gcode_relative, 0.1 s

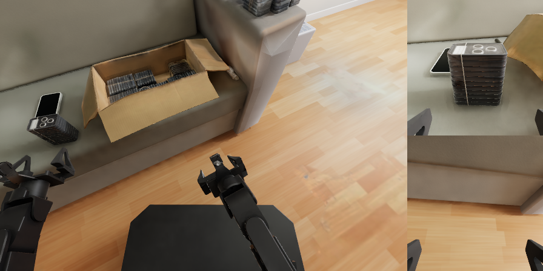R 405 -12 -10, 77 29 -57, 44 -88 15, 99. L 408 496 70, 96 25 -11, 26 -97 0, 99. Base. Camera 219 27 520, 50 1 -87, 0 -100 0

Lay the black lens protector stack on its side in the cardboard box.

T2 G91 G1 X4.7 Y-0.7 Z-1.7 A0.0 B0.1 C-0.8 S99.3
